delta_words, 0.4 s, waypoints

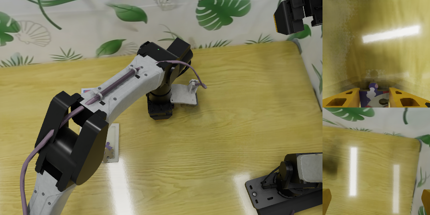R 288 441 388, -12 89 43, 97 1 26, 94. L -2 735 318, 1 100 0, 8 0 -100, 29. Camera 753, 0 92 40, 100 0 0

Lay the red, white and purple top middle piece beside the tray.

R right 0 L right 1 down 5 ccw 1 close 3
